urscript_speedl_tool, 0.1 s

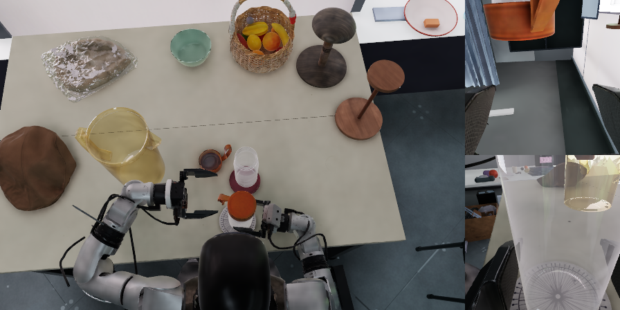R 6 1003 218, -98 0 17, 17 1 98, 64. L -55 835 233, 100 2 1, -1 -3 100, 81. Camera 1077, -1 93 36, 100 1 0

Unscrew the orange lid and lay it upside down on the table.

speedl(in_tool([0.000, 0.000, 0.000, 0.00, 0.00, 0.00]), a=5) # right
rq_move(183) # right
speedl(in_tool([0.022, 0.003, 0.032, 0.45, 0.56, 0.04]), a=5) # left
rq_move(1) # left
